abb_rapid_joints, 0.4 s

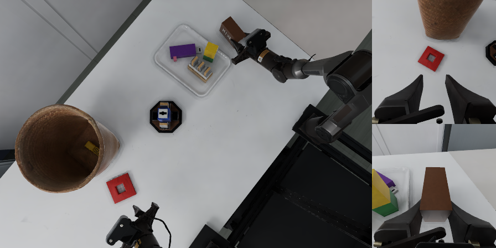R joints -5 112 -34 2 -44 1, 427 -376 64, 85 -18 -49, -20 -98 1, 41. L joints 5 73 -44 -7 30 6, 323 323 173, 57 3 -82, 4 -100 -1, 42. Camera 335 44 938, 5 -6 -100, -77 -64 0
T_ROB_R: MoveAbsJ [-5.4,111.5,-34.0,2.0,-43.5,0.9], vmax, fine, tool0;
T_ROB_R: g_MoveTo 40.7;
T_ROB_L: MoveAbsJ [5.3,73.3,-43.8,-7.2,30.0,5.5], vmax, fine, tool0;
T_ROB_L: g_MoveTo 42.3;

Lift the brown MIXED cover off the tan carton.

T_ROB_R: MoveAbsJ [-5.8,111.7,-33.3,1.3,-44.5,1.5], vmax, fine, tool0;
T_ROB_R: g_MoveTo 0.0;
T_ROB_L: g_MoveTo 42.4;
